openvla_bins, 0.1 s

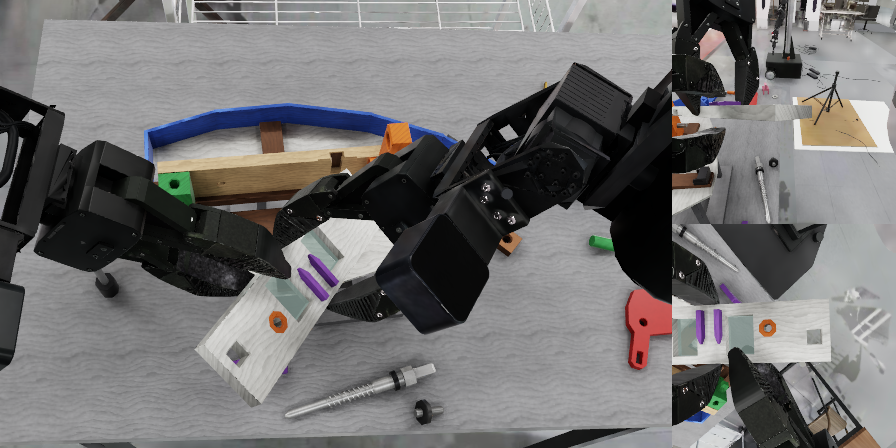R -25 41 581, -65 37 67, -64 -74 -21, 60. L -56 41 556, 76 36 55, -65 37 66, 32. Camera 867, 8 -40 -91

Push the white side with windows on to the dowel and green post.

128 128 128 128 128 128 48 128 128 128 128 128 128 0
